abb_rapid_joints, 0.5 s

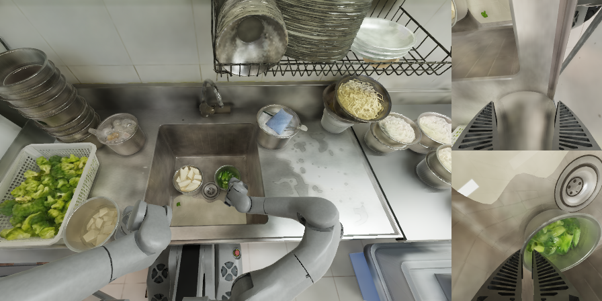R joints 61 -59 -148 -132 -33 -32 51, 512 -259 -267, 48 -11 -87, 52 84 18, 19. L joints -129 -5 124 -133 -96 59 -58, 237 205 37, 6 61 -79, -100 9 -1, 118. Camera 133 -171 755, 51 -2 -86, -2 -100 1
T_ROB_R: MoveAbsJ [61.3,-59.2,-148.5,-132.2,-33.0,-32.4,50.9], vmax, fine, tool0;
T_ROB_R: g_MoveTo 18.8;
T_ROB_L: MoveAbsJ [-128.8,-4.9,124.1,-133.1,-96.0,59.0,-57.6], vmax, fine, tool0;
T_ROB_L: g_MoveTo 117.8;

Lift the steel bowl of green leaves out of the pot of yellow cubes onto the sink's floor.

T_ROB_R: MoveAbsJ [67.0,-61.8,-149.5,-137.4,-33.1,-31.8,55.3], vmax, fine, tool0;
T_ROB_R: g_MoveTo 33.7;
T_ROB_L: MoveAbsJ [-130.5,0.9,124.9,-131.6,-91.1,57.3,-64.4], vmax, fine, tool0;
T_ROB_L: g_MoveTo 119.9;
